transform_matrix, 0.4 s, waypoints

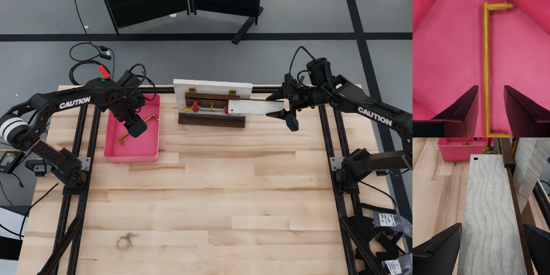R 198 -191 175, 7 84 -54, 100 -7 2, 53. L 207 278 58, 10 -14 -99, -77 -63 1, 21. Camera -305 10 1041, 41 0 -91, 0 -100 -1
right matrix: 0.022 0.997 0.074 0.198 0.541 -0.074 0.838 -0.191 0.841 0.022 -0.541 0.175; gripper: 0.053
left matrix: 0.626 -0.773 0.102 0.207 -0.761 -0.634 -0.138 0.278 0.172 0.009 -0.985 0.058; gripper: 0.021

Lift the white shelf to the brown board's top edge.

right matrix: 0.021 0.997 0.074 0.199 0.538 -0.074 0.840 -0.182 0.843 0.022 -0.537 0.175; gripper: 0.012
left matrix: 0.626 -0.773 0.103 0.207 -0.761 -0.634 -0.138 0.278 0.172 0.008 -0.985 0.058; gripper: 0.020
